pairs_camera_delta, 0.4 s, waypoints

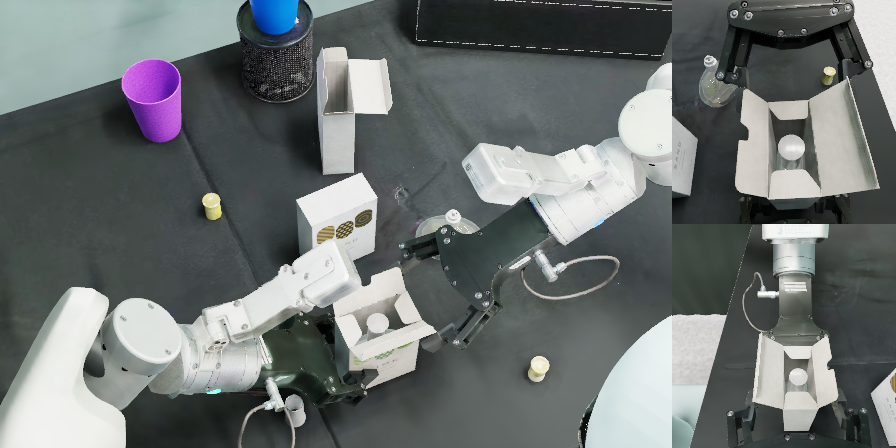R 74 71 948, -79 56 25, -39 -78 50, 70. L 15 126 999, 71 9 70, 39 78 -49, 36. Camera 961, 0 -53 -85

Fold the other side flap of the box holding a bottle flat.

R: position x=-4 y=+2 z=-12 rotation rx=+0.3 ry=-0.4 rz=+0.0 grip=-23 | L: position x=+0 y=+0 z=+0 rotation rx=+0.1 ry=+0.1 rz=+0.1 grip=-3
